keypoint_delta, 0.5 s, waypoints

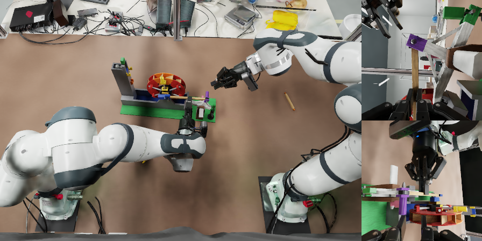R 181 857 616, -81 56 -17, -58 -81 5, 25. L 62 914 565, 11 0 99, 5 100 -1, 9. Camera 1092, 2 90 45, 100 -2 0

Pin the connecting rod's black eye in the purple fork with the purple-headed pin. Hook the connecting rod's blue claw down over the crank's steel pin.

R500500502498495498503502497 L501502498498491500498509500
